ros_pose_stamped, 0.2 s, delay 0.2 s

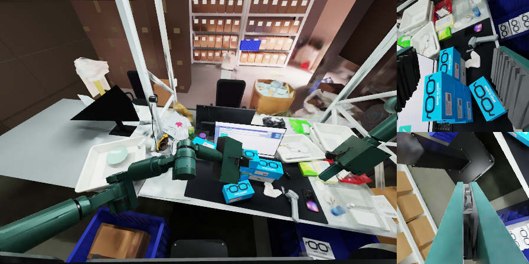R 291 -460 605, -21 43 -88, 69 -57 -45, 0. L 343 -199 593, 14 -80 -59, -85 20 -48, 52. Base. Camera 56 1 1069, 72 0 -70, -1 -100 0
right_pose: {position: {x: 0.2910, y: -0.4598, z: 0.6051}, orientation: {x: -0.885, y: -0.394, z: 0.011, w: 0.247}}
right_gripper: {position: 0.0000}
left_pose: {position: {x: 0.3431, y: -0.1992, z: 0.5929}, orientation: {x: 0.469, y: -0.757, z: 0.422, w: 0.172}}
left_gripper: {position: 0.0516}
base: {forward: 0.0000, left: 0.0000, turn_left: 0.000}

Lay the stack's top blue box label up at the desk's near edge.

right_pose: {position: {x: 0.2910, y: -0.4598, z: 0.6052}, orientation: {x: -0.885, y: -0.395, z: 0.011, w: 0.247}}
left_pose: {position: {x: 0.3432, y: -0.1992, z: 0.5928}, orientation: {x: 0.469, y: -0.757, z: 0.422, w: 0.171}}
left_gripper: {position: 0.0498}
base: {forward: 0.0199, left: 0.0002, turn_left: 0.006}
